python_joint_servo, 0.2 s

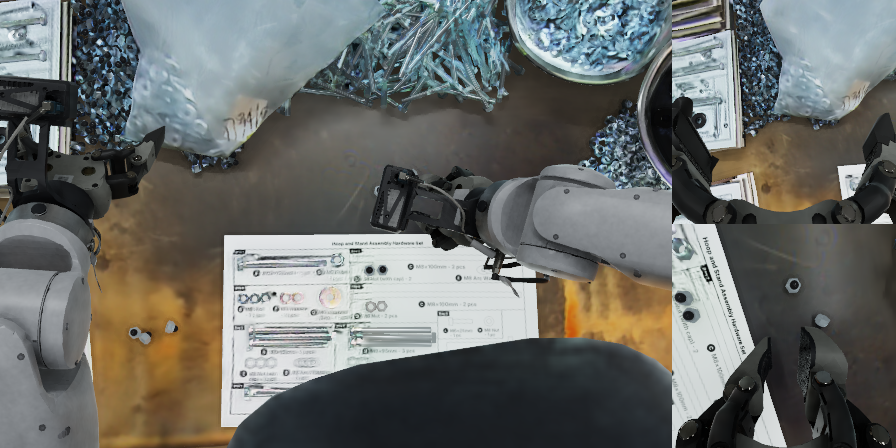R joints -14 -40 -21 -103 -36 1 27, 380 -103 51, 30 46 -83, 92 -36 13, 21. L joints 88 -84 -92 -126 78 -8 -63, 462 235 241, 81 -14 -57, -18 -98 -2, 121. Camera 190 25 1047, 18 -2 -98, -12 -99 0
right.servo_j([-0.244, -0.699, -0.360, -1.804, -0.623, 0.024, 0.470])
right.gripper.move(0.021)
left.servo_j([1.540, -1.463, -1.612, -2.198, 1.361, -0.137, -1.104])
left.gripper.move(0.121)

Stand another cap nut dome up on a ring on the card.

right.servo_j([-0.267, -0.676, -0.356, -1.804, -0.633, 0.074, 0.433])
right.gripper.move(0.020)
